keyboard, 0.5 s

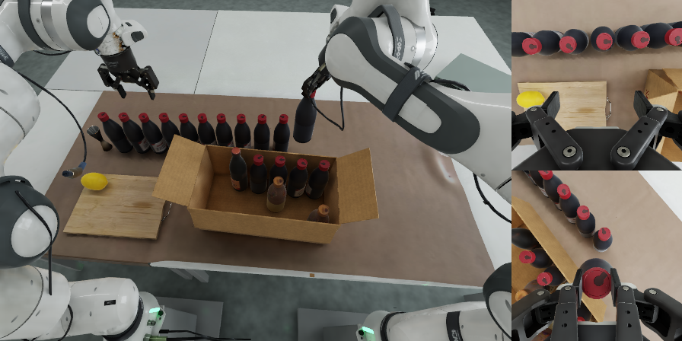R 143 483 552, -26 93 27, 70 -1 72, 32. L -360 538 591, -1 100 -1, 100 1 -9, 87. Camera 871, -1 85 52, 100 1 0

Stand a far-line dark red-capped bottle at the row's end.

R> d36 f44 w26 e1 x31
